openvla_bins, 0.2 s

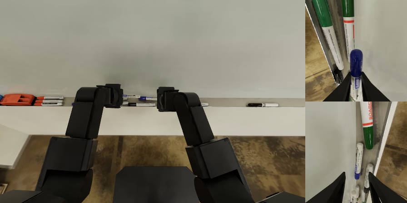R 41 -14 639, -18 -6 98, 0 100 6, 39. L -153 -26 655, 17 -4 98, 3 -100 -4, 17. Base. Camera 622, 0 -50 -87

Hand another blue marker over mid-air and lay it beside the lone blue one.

128 128 128 128 128 128 97 158 130 127 128 133 126 24 128 128 128
